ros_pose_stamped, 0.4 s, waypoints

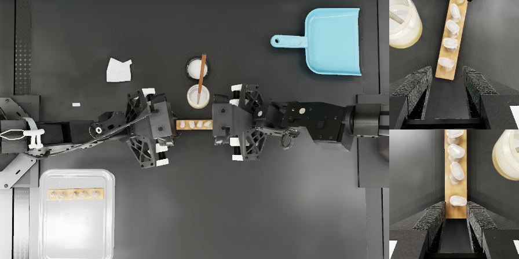R 36 -58 14, 0 54 -84, 100 0 0, 20. L 34 47 45, 10 -65 -75, -98 -18 2, 27. Camera 1 -4 778, 3 1 -100, -1 -100 -1
right_pose: {position: {x: 0.0364, y: -0.0575, z: 0.0143}, orientation: {x: -0.680, y: -0.678, z: -0.198, w: 0.197}}
right_gripper: {position: 0.0202}
left_pose: {position: {x: 0.0336, y: 0.0472, z: 0.0449}, orientation: {x: 0.723, y: -0.595, z: 0.263, w: 0.232}}
left_gripper: {position: 0.0272}

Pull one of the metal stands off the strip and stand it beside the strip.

right_pose: {position: {x: 0.0364, y: -0.0576, z: 0.0143}, orientation: {x: -0.680, y: -0.678, z: -0.198, w: 0.197}}
right_gripper: {position: 0.0000}
left_pose: {position: {x: 0.0346, y: 0.0365, z: 0.0287}, orientation: {x: 0.720, y: -0.599, z: 0.265, w: 0.230}}
left_gripper: {position: 0.0263}
